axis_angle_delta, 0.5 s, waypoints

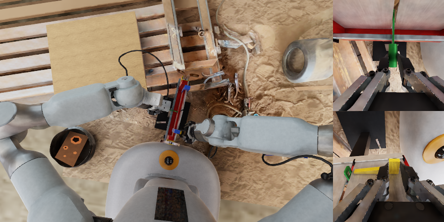R 242 -31 326, -9 35 -93, -98 11 14, 20. L 342 57 320, -4 -40 -92, -100 10 0, 16. Camera 258 37 1233, 8 1 -100, 13 -99 0

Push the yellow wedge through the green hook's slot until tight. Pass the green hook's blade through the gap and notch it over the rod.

right position: 0.9 0.0 -0.1; rotation: -0.69 -0.59 0.42 0.4; gripper: 0.0
left position: 0.0 0.0 0.0; gripper: 0.0
